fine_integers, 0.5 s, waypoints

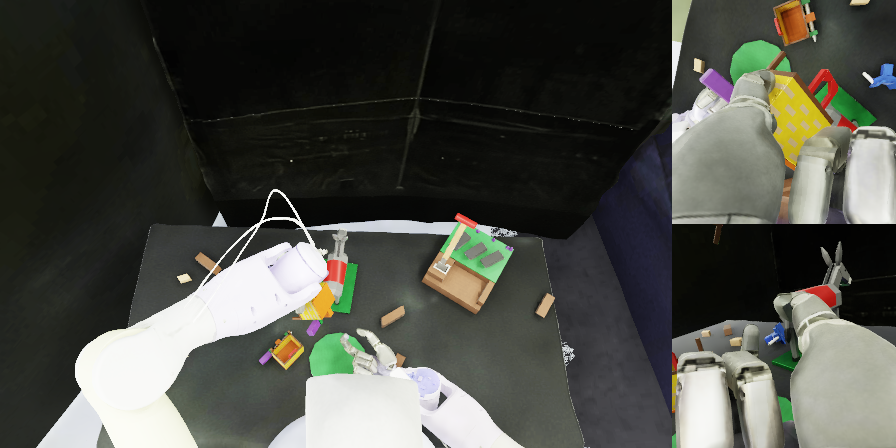R 389 -21 119, 68 50 54, 18 -83 53, 28, tips -41 -84 195, -37 -117 193, -18 -81 94, 4 -77 91, 19 -89 78. L 439 98 272, -21 37 -91, 89 -31 -33, 66, tips -52 65 198, -52 145 197, -19 77 97, 5 76 97, 19 85 80. Camera 75 38 1285, 47 -2 -88, -2 -100 1
38898,-2125,11939,11784,9110,27097,2793,-4054,-8445,19451,-3710,-11723,19301,-1781,-8086,9375,377,-7747,9107,1901,-8914,7758,43946,9816,27216,-22441,-15112,-450,6576,-5210,6512,19761,-5165,14532,19688,-1917,7720,9726,458,7590,9722,1861,8543,8045

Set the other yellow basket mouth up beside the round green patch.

38898,-2125,11939,11784,9110,27097,3012,-4055,-8449,19450,-3704,-11708,19296,-1781,-8086,9375,377,-7746,9107,1901,-8914,7758,42232,6866,25214,-21836,-17806,6394,4787,-5230,6466,19762,-5149,14501,19691,-1915,7717,9729,458,7590,9722,1861,8544,8044
